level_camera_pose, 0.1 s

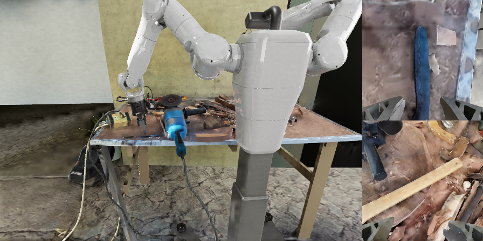R 294 97 1112, -60 79 13, 11 -8 99, 49. L -179 370 892, 17 98 3, 19 0 -98, 30. Camera 402, 0 33 94, 100 0 0
R573524528440579513511492599049 L455593473517598503519500402030

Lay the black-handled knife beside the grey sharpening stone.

R573524528440579514511492599050 L455594473517598503519500402030
